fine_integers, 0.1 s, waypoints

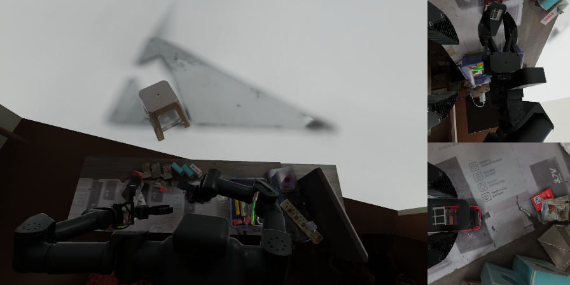R 293 104 73, 12 31 -94, 93 -38 -1, 47. L 189 192 254, 18 -90 -39, -23 -43 87, 68. Camera 72 -33 1373, 40 2 -92, 4 -100 0
29290,10419,7256,-24273,-16261,-4075,4715,18945,19238,25399,19872,-1105,3331,6764

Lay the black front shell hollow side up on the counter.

29728,10465,10815,-23657,-14810,-4332,3646,18983,18549,25913,19464,-1116,3425,6772
